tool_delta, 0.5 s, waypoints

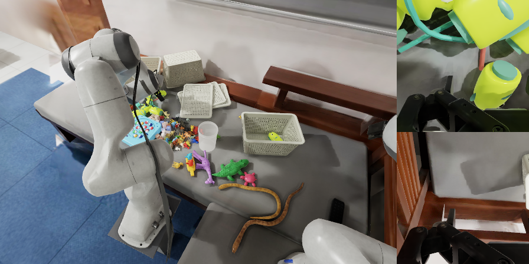R 551 485 360, 19 89 42, -92 1 39, 88. L -244 842 982, 17 90 39, -56 -24 79, 88. Camera 859, 0 77 63, 100 0 0

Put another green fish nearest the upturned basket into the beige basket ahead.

L501499497500500499437
